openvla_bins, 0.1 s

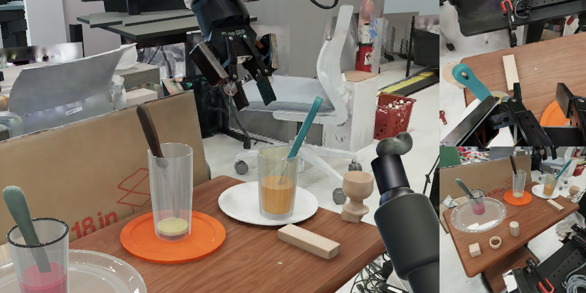R 50 -67 841, 36 92 -19, -81 20 -55, 44. Camera 434, 0 -94 -35

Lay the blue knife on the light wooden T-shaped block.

132 128 132 128 113 123 129
